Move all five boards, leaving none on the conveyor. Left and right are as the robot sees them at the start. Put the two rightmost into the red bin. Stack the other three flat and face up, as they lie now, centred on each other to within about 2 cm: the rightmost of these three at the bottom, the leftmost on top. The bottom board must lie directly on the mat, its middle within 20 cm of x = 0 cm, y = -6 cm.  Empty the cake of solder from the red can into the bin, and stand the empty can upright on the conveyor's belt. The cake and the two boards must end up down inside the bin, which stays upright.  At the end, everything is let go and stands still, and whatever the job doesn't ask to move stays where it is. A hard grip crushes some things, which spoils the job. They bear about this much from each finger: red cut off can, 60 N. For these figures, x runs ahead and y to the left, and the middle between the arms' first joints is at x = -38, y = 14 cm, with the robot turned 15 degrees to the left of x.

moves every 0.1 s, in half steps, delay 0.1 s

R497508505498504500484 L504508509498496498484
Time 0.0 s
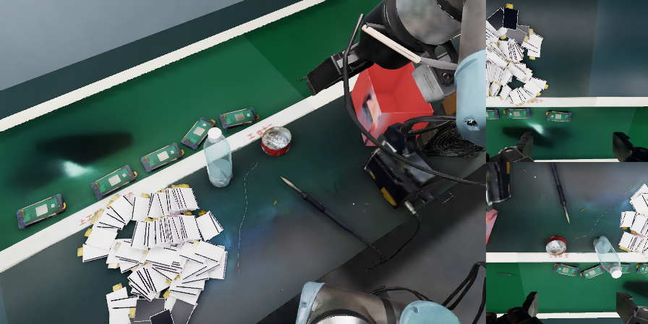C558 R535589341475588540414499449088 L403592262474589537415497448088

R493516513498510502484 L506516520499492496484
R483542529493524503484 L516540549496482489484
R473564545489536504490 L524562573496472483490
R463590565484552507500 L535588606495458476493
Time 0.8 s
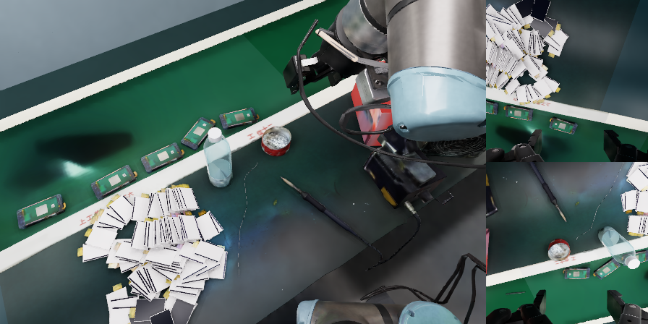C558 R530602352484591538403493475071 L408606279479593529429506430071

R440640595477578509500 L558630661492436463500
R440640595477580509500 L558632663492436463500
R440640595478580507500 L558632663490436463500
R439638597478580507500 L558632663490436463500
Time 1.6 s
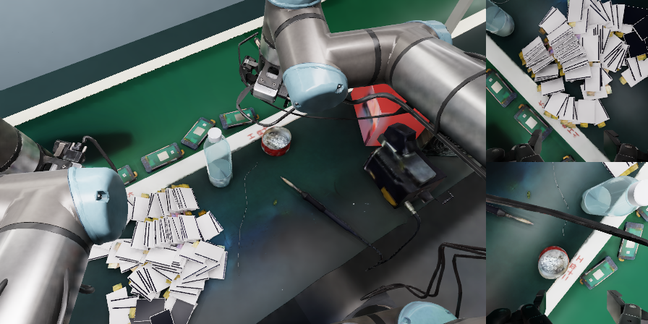C558 R516635375499597525410488542071 L422638318498599515478514404071

R439638597477580509500 L559634665492436463500
R439638597477580509500 L557634665490436463500
R439640597477580509500 L557632665490436463500
R439638597475578509500 L558632663490438463500
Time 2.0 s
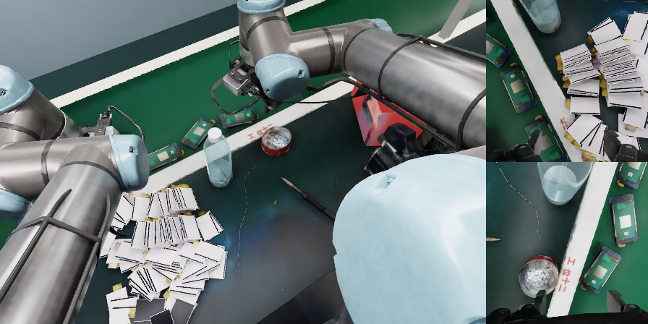C558 R509652387502599516430490570071 L429654337510599512506512401071

R440636595476578507500 L556630662492438463500
R446624586478570507500 L551618647493444468500
R452610575480562506500 L544604631493450470500
R462586559487548505500 L535580600495462476500
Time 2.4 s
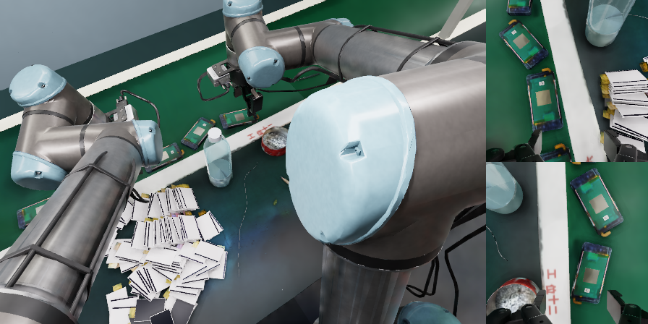C558 R502668398502600505456496590071 L435669356521597513533505406071

R472566543489536504500 L526560576496472483500
R481542529493524503500 L518538549496482489500
R488526516496514501500 L510524529499490494500
R494514509498508502500 L506512518499494496500
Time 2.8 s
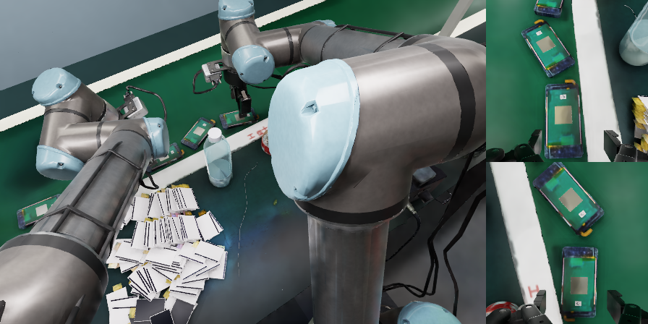C558 R498676404501600500471500596071 L439677366527595514545500411071

R495508503 L504506509
R498504502 L501502506
hold
hold
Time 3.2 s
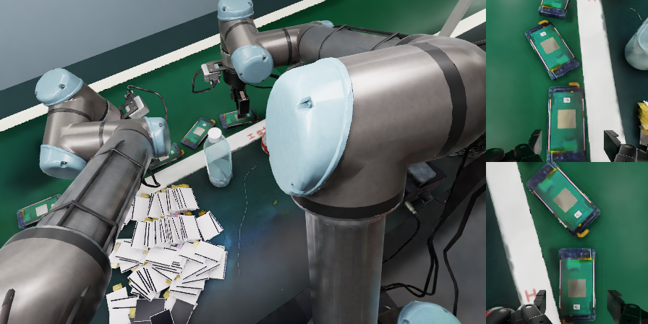C558 R498677404500600499474501597071 L439678368528595514547499412071

hold
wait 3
R502508502 L502506500
R502514502 L505514503
R501536504 L510532510
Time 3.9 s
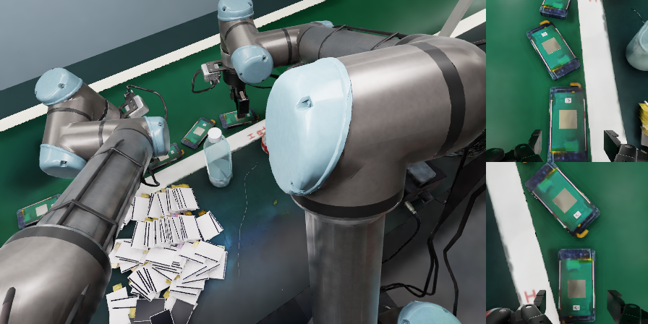C558 R498678405500600499474501597071 L439678368529595514547499412071

R501554506 L516548518
R501566504 L520558519
R501572504 L520564519
R502566502 L519556517
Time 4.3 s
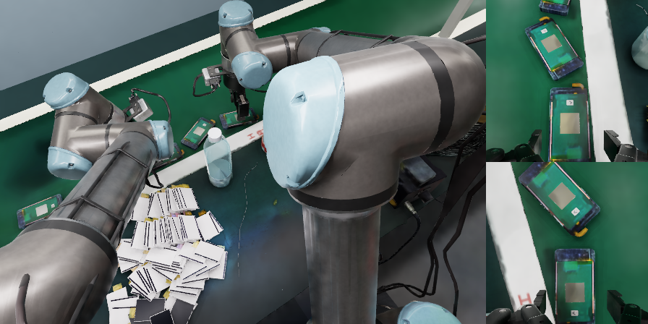C558 R498683406500600500474500597071 L441683370529595514547499412071

R502556500 L516550512
R502542498 L512536509
R500532498 L509526506
R501520496 L507518504
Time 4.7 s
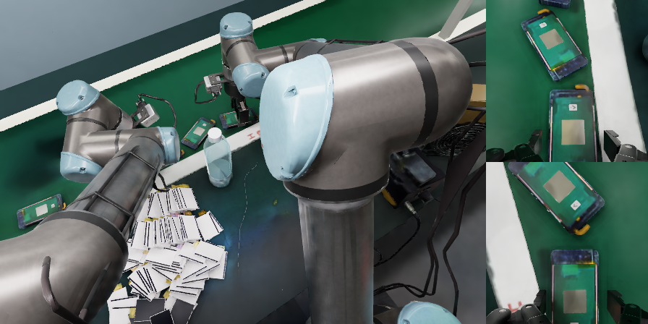C558 R498689406500600500474500597071 L442689371529595514547499412071

R501514496 L504510501
R501508496 L504506501
R501506496 L502504500
R500504498
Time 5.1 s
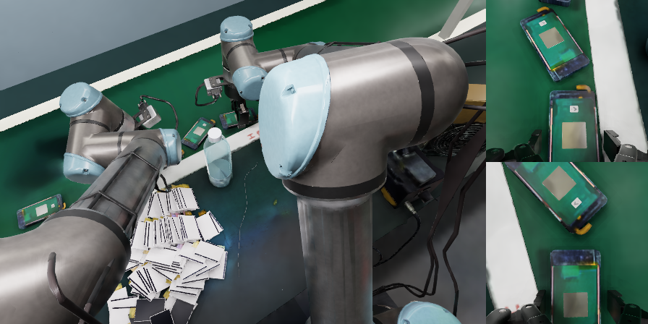C558 R498691406500600500474500597071 L443691372529595514547499412071

hold
hold
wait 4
R500498500500500498460 L500500500500498500460
R500498500500500498460 L500500500500498500460
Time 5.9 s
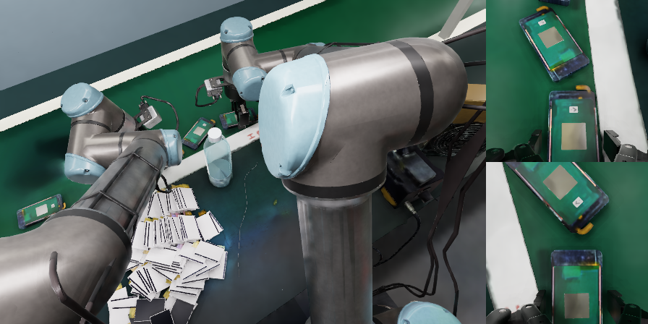C558 R498692406500600499474501597071 L443691372529595514547499412071

R500500500500500498460 L500498500500498500460
hold
R498498500500500500460 L500498500500500500460
R498498502500500500460 L500498500500500500460
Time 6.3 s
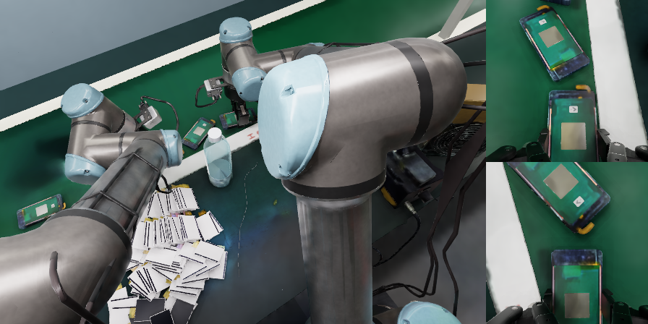C558 R498692406501600499474501597056 L443691372529595514548499412056

R498498502500500500460 L500498500502500500460
R500498502 L500498500502500500460
hold
hold
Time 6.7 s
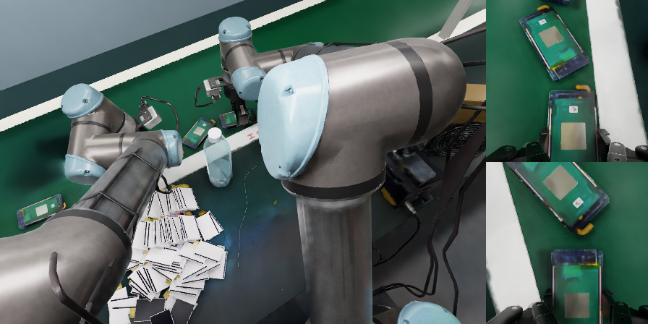C558 R498692406501600499474501597056 L443691371528595515548499412056

hold
hold
R500488500 L500488500
R500474500 L500476500
R510438500 L500438498
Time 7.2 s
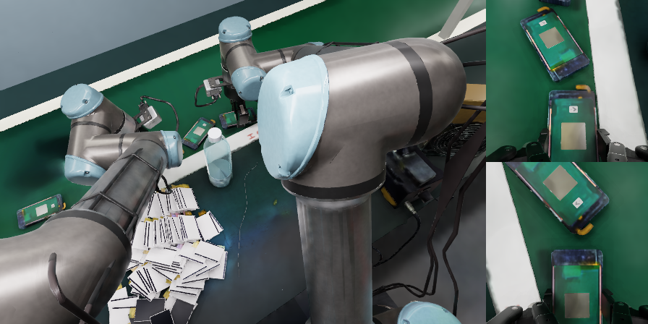C558 R498691406501600499474501597056 L443691372528595515548500412056

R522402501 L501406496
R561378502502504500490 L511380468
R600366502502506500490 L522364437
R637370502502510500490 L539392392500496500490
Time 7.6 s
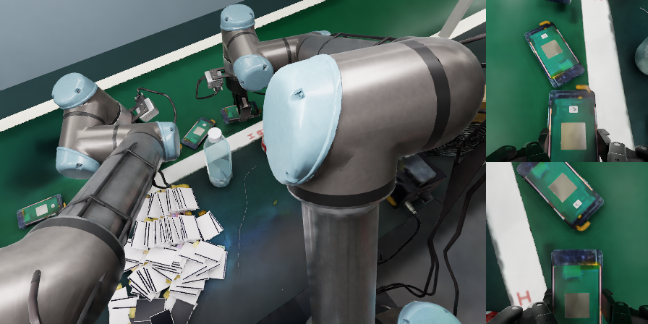C558 R501682406501600499474501597053 L443681370528595515548500412056

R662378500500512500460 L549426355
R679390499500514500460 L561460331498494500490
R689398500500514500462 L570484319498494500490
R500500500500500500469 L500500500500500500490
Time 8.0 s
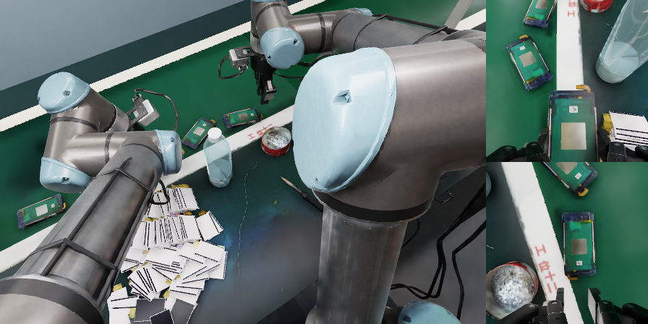C558 R519667406501600499479501598027 L449670355528595516549500413056

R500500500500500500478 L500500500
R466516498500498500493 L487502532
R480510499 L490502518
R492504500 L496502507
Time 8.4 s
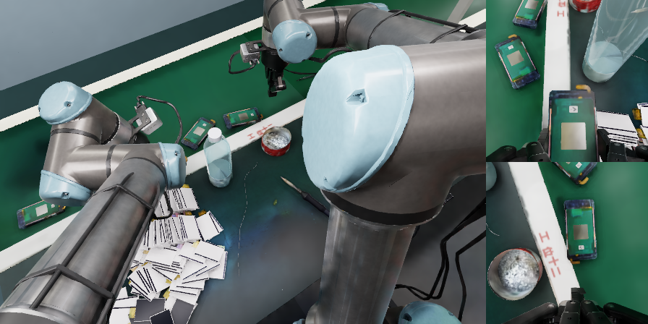C558 R522666406501600499480501598000 L450670352528595516549500413056

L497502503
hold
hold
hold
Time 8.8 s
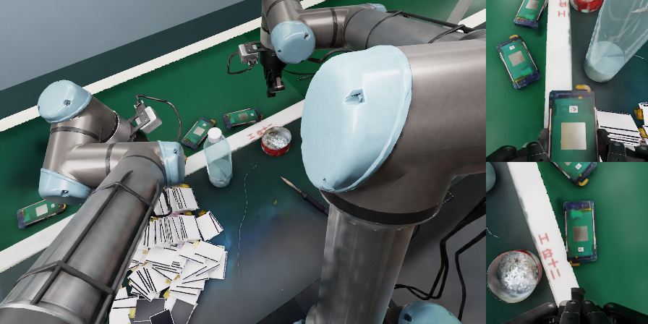C558 R522666406501600499480501598000 L450670352528595516549500413056

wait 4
R492504500
R484510498
R459524499500496500500
R437538498
R413554497500492500500
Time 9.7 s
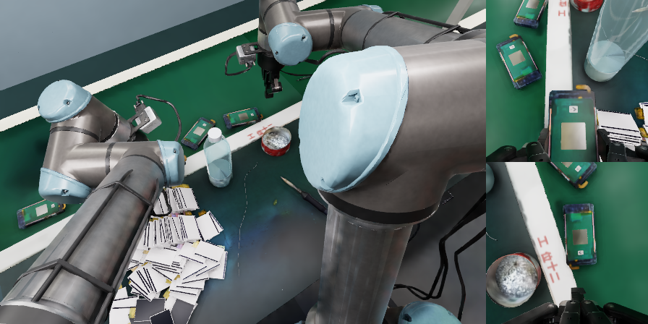C558 R519667406501600499479501598000 L450670353528595516549500413056

R392566496500490502500
R395582495500492502500
R403596494500492502500
R429598496
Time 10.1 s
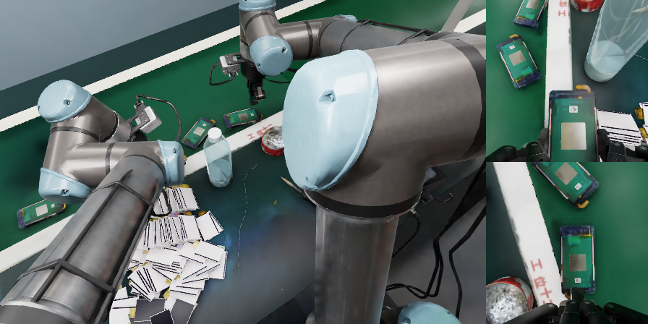C558 R508675406501600499476501597000 L450670353528595516549500413056

R453598498
R474584498
R489570495
R495552497
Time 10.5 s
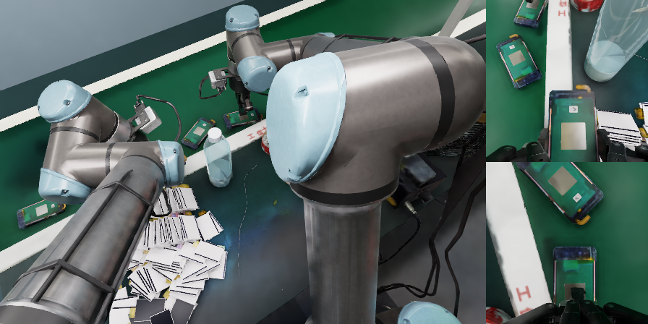C558 R501686406500600500474500597000 L450670352528595516549500413056

R498536498
R500500500
hold
R500498500
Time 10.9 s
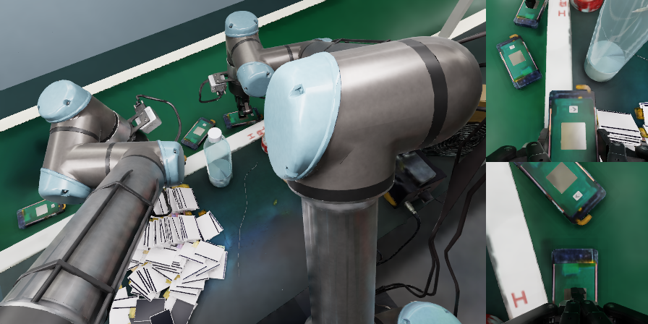C558 R501688406500600500474500597000 L450670352528595516549500413056

R500488500
R500488500
R500490500
R500490500
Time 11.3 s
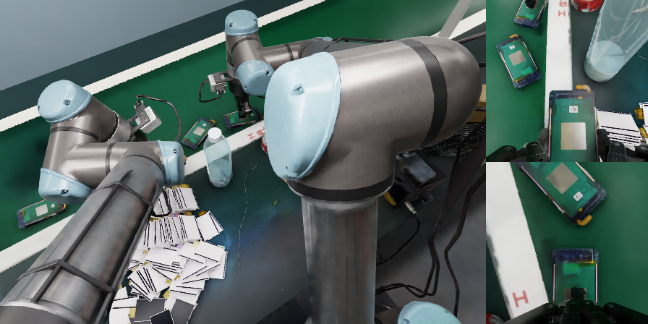C558 R501688406500600499474501597000 L450670352528595516549500413056

R500492500
R500492500
R500494500
R500494500
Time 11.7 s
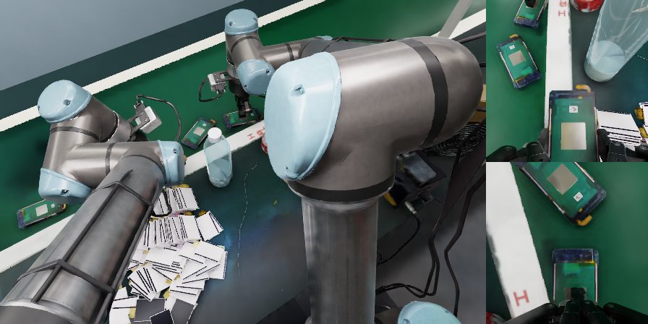C558 R501687406500600499474501597000 L450670352528595516549500413056

hold
hold
hold
hold
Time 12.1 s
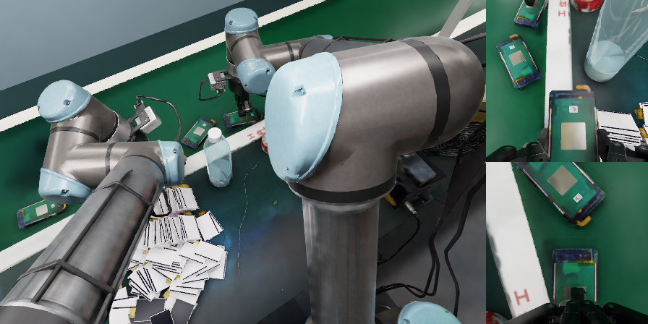C558 R501686406500600499474501597000 L450670352528595516549500413056

hold
hold
R500502500502500500540
R500502500502500500540
R500502500502500500540
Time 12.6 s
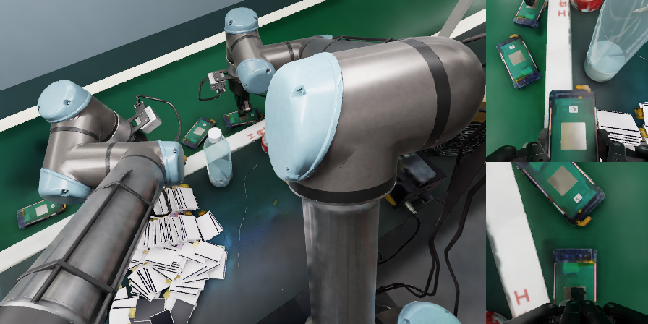C558 R501686406500600500474500597000 L450670352528595516549500413056

R500502500500500500540
R500500500500500500540
R500500500500500500540
R500500500500500500531
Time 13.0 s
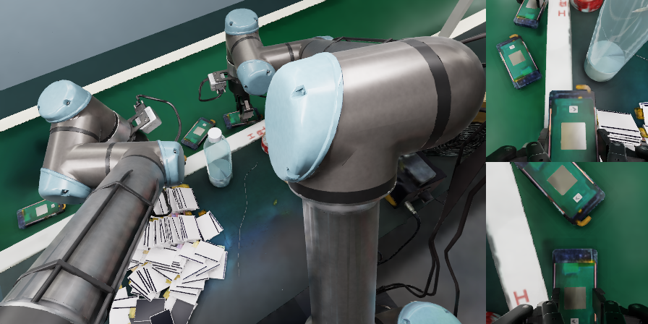C558 R501687406500600500474500597041 L450670352528595516549500413056

R500500500500500500531
R500500500500500500518
hold
hold
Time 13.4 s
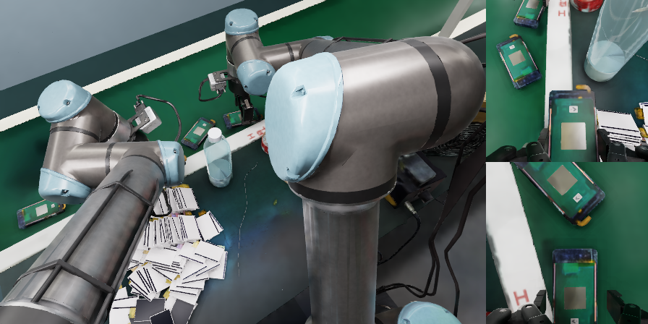C558 R501687406500600500474500597071 L450670352528595516549500413056

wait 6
R500506500
R500512500
R500522498
R500534498
R500536498
R498534498
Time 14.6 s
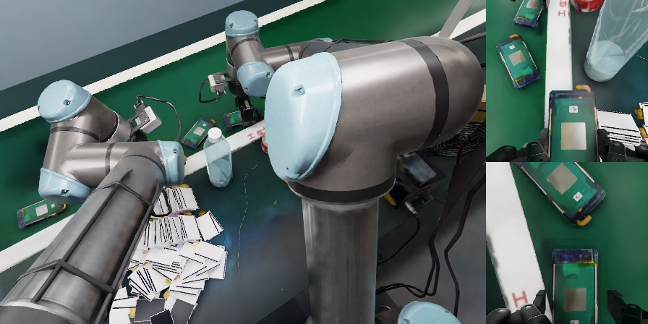C558 R501688406500600500474500597072 L450670352528595516549500413056

R498526498
R500518498
R500512498
R500508498
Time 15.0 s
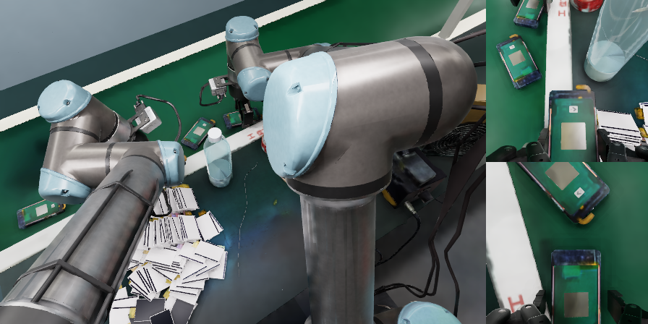C558 R501691406500600500474500597072 L450670352528595516549500413056

R500506498
R500506498
R500506498
R500504500
hold
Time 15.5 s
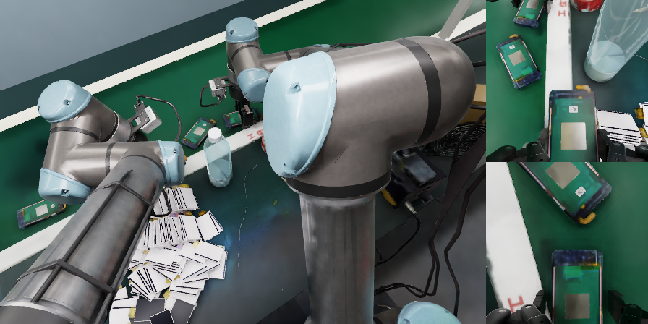C558 R501692406500600500474500597072 L450670352528595516549500413056

hold
hold
hold
hold
R500498500500500500460
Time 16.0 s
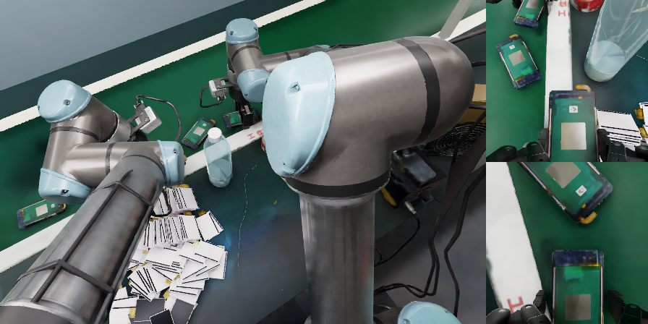C558 R501692406500600500474500597072 L450670352528595516549500413056

R500498500500500500460
R500498500500500500460
hold
R500500500500500500460
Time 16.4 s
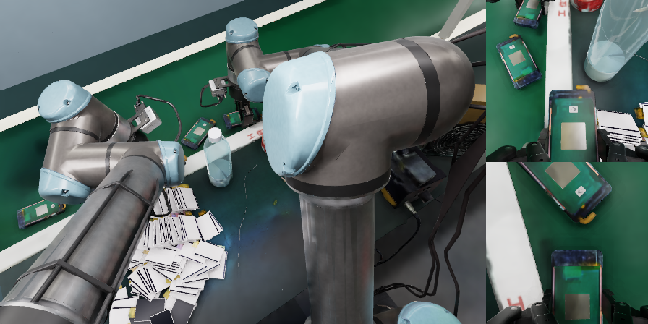C558 R501692406500600500474500597057 L450670352528595516549500413056

R500500500500500500460
R500500500500500500460
R500500500500500500460
hold
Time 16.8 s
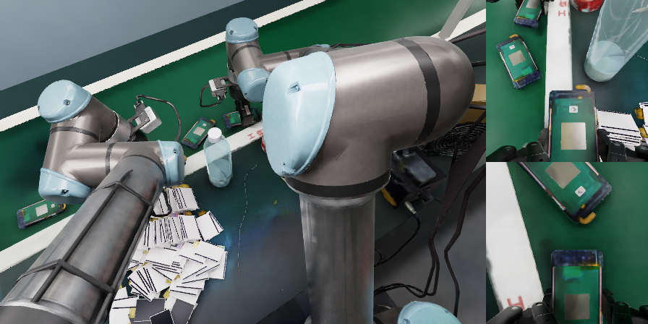C558 R501692406500600500474500597056 L450670352528595516549500413056

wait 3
R500488500 L504500491
R500474500 L506500483500498500490
R508438500 L516502458
R518402502 L524502438500496500490
R557380503500504500490 L538502412
R594366503500508500490 L549502394500494500490
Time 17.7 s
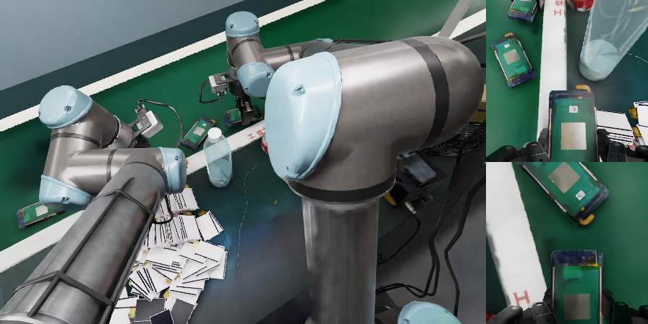C558 R502686405500600500474500597056 L451670349528595516549500413056

R631370503500510500490 L559504384
R655376502500512500490 L566504380
R674388500500514500490 L574504379500494500490
R683398498500514500490 L578506380
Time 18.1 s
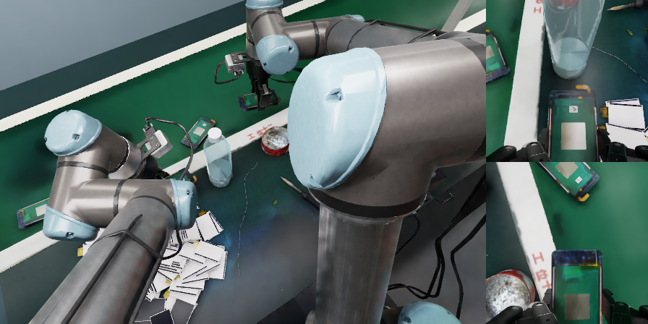C558 R515671406500600499478501598056 L458671336528595516551500414056

R691406498500514500490 L586506382498494500490
R695414499500514498490 L590506385498494500490
R699424498500514498490 L595506390498494500490
R703432499500514498490 L598506393
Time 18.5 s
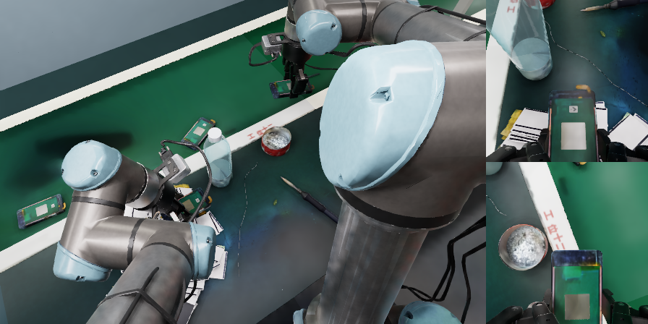C558 R538660406500600499484501599056 L468671322527595517553500415056

R706442497500514500490 L600506393500494500490
R708448498500514500490 L600506395
R710458498500514500490 L600506395500494500490
R711464501500514500490 L600506395
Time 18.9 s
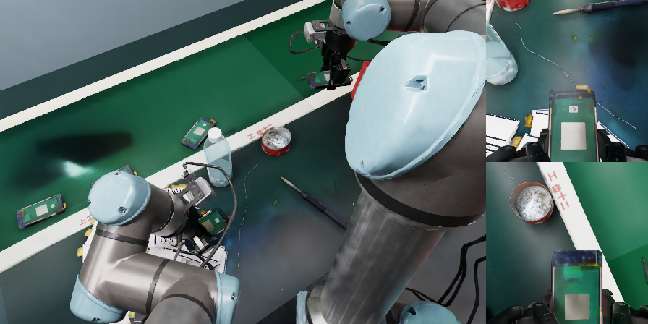C558 R562653406500600499490501599056 L480672309527595517555499416056

R709472500500514500490 L599506397500494500490
R709480500500514500490 L599506399
R689486500500514500490 L588504409
R670494500500512500490 L578504417500496500490
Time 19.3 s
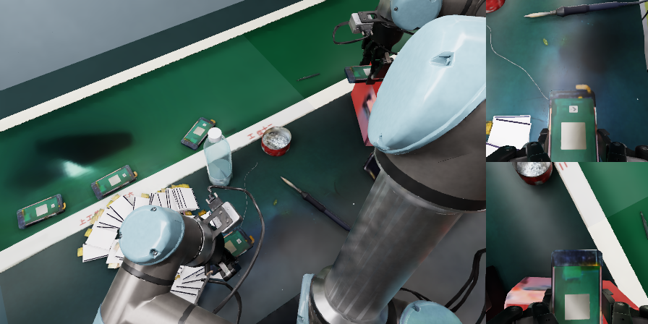C558 R587649406500600499495501600056 L493672297526595517557499418056

R631498499500510500490 L560504436
R598500500500506500490 L546504451
R564500500 L528502467
R539500501 L517502481
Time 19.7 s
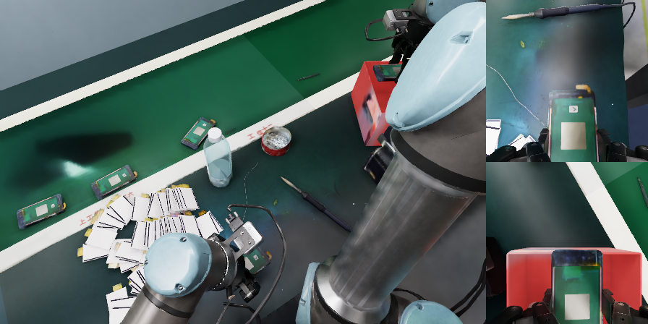C558 R604648406500600499500501600056 L501673289526595518558499418056

R520500501 L508500490
R510500500 L503500495
R504500501 L501500496
hold
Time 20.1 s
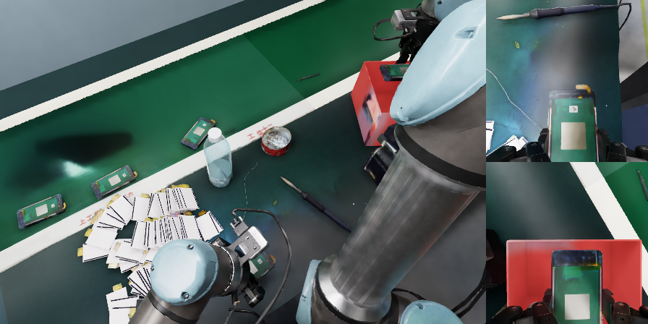C558 R608648406500600499500501600056 L502673287526595518558499418056

hold
hold
hold
hold
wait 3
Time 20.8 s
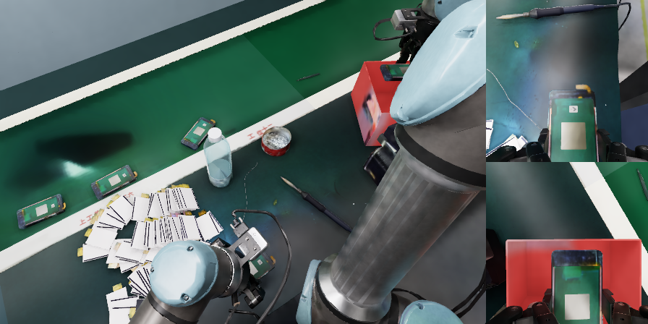C558 R608648407500600499500501600056 L502673287526595518558499418056

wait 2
R501506496 L505502505
R501512494 L510506508
R501532488 L528512521
R500550484498500500490 L544516532
R499580485492500500490 L560524544
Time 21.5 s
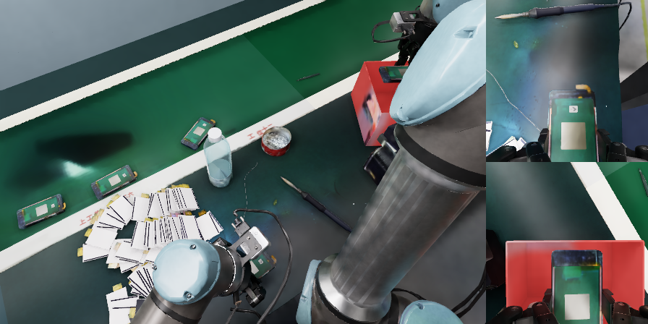C558 R608650406500600499500501600056 L503674288526595518558499418056

R501604488484500500490 L574530556
R500626492477500501490 L577538558
R499638494475500501490 L579544559
R501642496473500500490 L567554550
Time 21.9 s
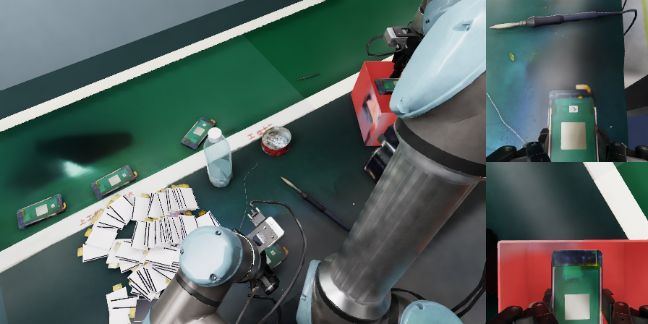C558 R608661404500600493500507600056 L511677294526595518558499418056

R500642498473500500490 L554562541
R502628498478500499490 L537564527
R500614498482500500490 L525564518
R500588498488500499490 L514552509
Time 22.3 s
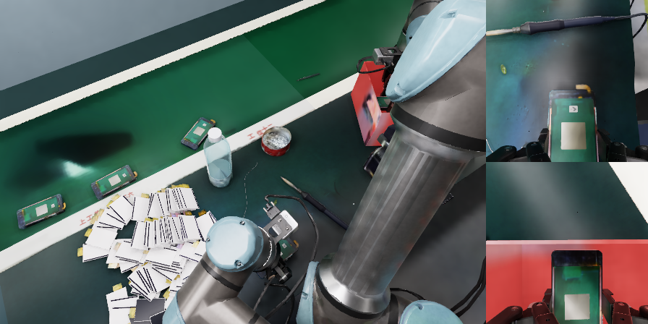C558 R608678404500599483500517599056 L518684299526595518558499418056

R502566500492500500490 L509542506
R502546502 L505528503
R502530502 L502520500
R502518502 L500512500
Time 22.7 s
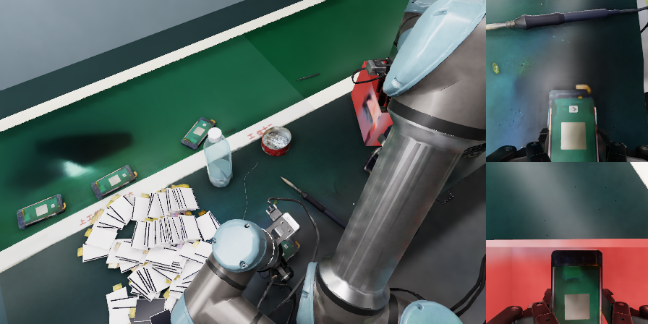C558 R608687403500598479500521598056 L519690300526595518558499418056

R502510502 L500508500
R502506502 L500504500
R502504502
hold
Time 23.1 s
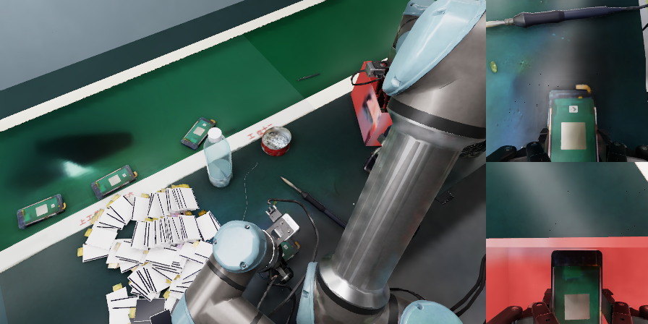C558 R608689403500598478500522598056 L519691300526595518558499418056

hold
hold
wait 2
R500498500500500500516 L500500500500498500514
R500498498500500500516 L500498500500498500512
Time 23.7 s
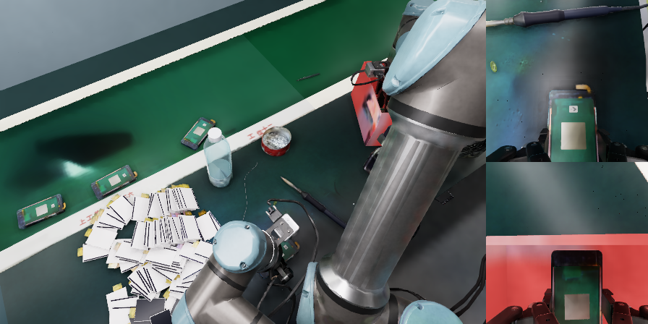C558 R608689404500598478500522598056 L519691300526595518558499418056

R500498498500500500516 L500498500500500500512
R500496498500500500516 L500496498500500500512
R498484498500500500512 L500496500500500500512
R498470500 L500498498
